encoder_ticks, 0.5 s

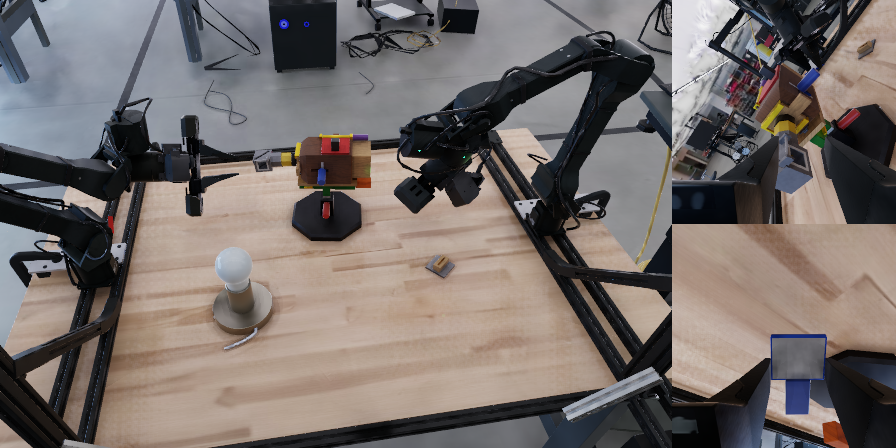R joints 2 82 54 -50 20 -130, 56 -187 104, 36 20 -91, -62 78 -7, 33. L joints 42 52 9 36 41 61, 100 183 186, 1 -99 -10, -55 8 -83, 28. Camera -659 95 726, 72 -11 -69, -15 -99 0
2071,2985,2658,1484,2279,564,33,2528,2642,2150,2460,2513,2746,28

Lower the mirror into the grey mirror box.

2169,2990,2685,1460,2349,622,0,2468,2589,2167,2372,2436,2681,27
